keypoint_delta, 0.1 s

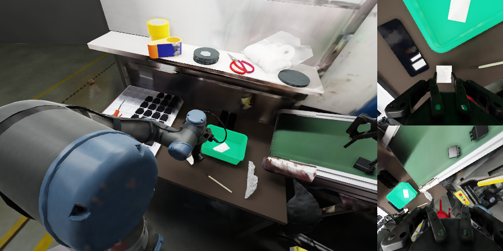R 494 375 235, 0 100 0, 50 0 -86, 60. L 40 736 414, 0 100 0, 64 0 -77, 40. Camera 778, 2 75 66, 100 -3 0

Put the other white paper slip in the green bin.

R500500500498500504502500496 L505459509474500532525500471
